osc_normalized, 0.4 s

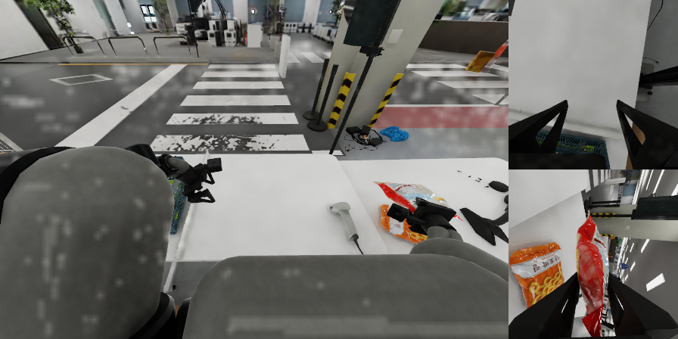R 365 -496 168, 87 -35 -34, 32 -12 94, 41. L 416 207 185, 10 -48 -87, -98 -18 -2, 79. Base. Camera 65 60 640, 71 -1 -71, -1 -100 0

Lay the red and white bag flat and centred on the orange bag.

[-0.121, -0.309, -0.182, -0.018, -0.020, -0.268, 0.19, 0.000, 0.000, 0.000, 0.000, 0.000, 0.000, -0.78, 0.000, 0.000, 0.000]
